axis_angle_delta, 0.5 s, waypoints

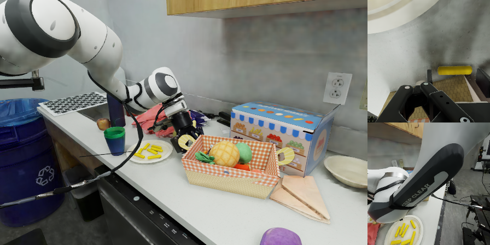R 679 117 15, -2 -55 -84, 100 -2 -1, 63. Camera 189 -360 432, 62 68 -38, 73 -68 -3

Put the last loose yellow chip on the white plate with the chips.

position: 0.0 0.1 0.0; rotation: 0.55 0.67 0.50 0.1; gripper: 2.3
